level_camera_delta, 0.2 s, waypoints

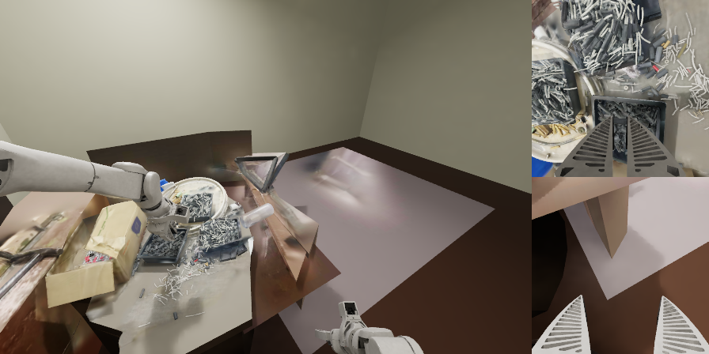R 242 850 391, -2 87 50, 100 2 0, 119. L -363 604 617, -9 92 38, -1 38 -93, 21. Base. Camera 698, 0 49 87, 100 0 0

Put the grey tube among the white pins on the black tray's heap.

L499501500500500500496 B500500500
